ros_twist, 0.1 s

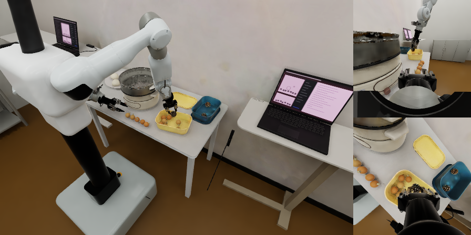R 508 -285 94, 29 1 -96, 75 -62 23, 38. L 362 41 79, 33 -89 -31, -94 -35 0, 57. Camera -252 -836 913, 61 42 -68, 57 -82 0

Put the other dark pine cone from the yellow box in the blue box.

right_twist: {linear: {x: 0.048, y: -0.039, z: 0.038}, angular: {x: 0.07, y: -0.07, z: -0.23}}
right_gripper: {position: 0.027}
left_twist: {linear: {x: 0.000, y: 0.000, z: 0.000}, angular: {x: 0.00, y: 0.00, z: 0.00}}
left_gripper: {position: 0.058}
